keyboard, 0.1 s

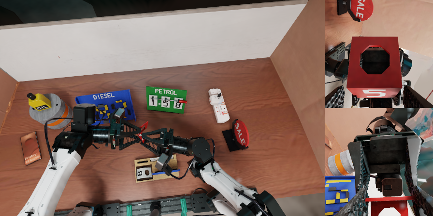R -71 588 171, -98 -17 13, 20 -95 23, 43. L -99 587 185, 98 21 4, 19 -95 23, 54. Camera 878, -2 89 45, 100 2 0

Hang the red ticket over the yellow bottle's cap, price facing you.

R> x11 L> x19
